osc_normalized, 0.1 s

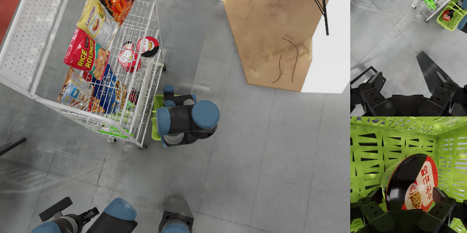R 225 -393 -807, -11 55 -83, -16 81 56, 85. L 330 246 296, 0 0 -100, -68 -74 0, 85. Camera 61 18 1297, 5 -20 -98, -97 -25 0

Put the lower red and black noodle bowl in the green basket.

[0.004, -0.026, 0.001, -0.023, -0.007, -0.001, -1.00, 0.000, 0.000, 0.000, 0.000, 0.000, 0.000, -1.00]
